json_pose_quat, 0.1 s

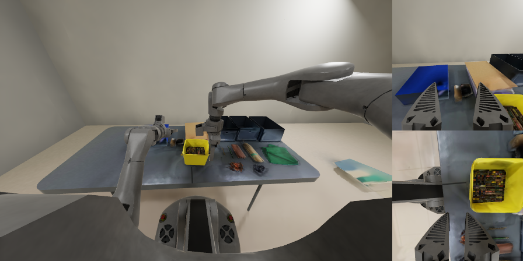R 270 -71 152, 0 0 -100, 100 -2 0, 48. L 465 219 210, 90 -3 -44, -2 -100 1, 119. Base. Camera -242 27 619, 87 -1 -50, 0 -100 2
{"right": {"position": [0.270, -0.071, 0.152], "rotation": [0.002, 0.715, 0.699, 0.000], "gripper": 0.048}, "left": {"position": [0.465, 0.219, 0.210], "rotation": [0.011, 0.849, -0.008, 0.528], "gripper": 0.119}, "base": [0.000, 0.000, 0.000]}

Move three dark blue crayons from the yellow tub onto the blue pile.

{"right": {"rotation": [0.003, 0.715, 0.699, 0.001]}, "left": {"position": [0.465, 0.219, 0.211], "rotation": [0.010, 0.849, -0.008, 0.528]}, "base": [0.009, 0.005, -0.001]}
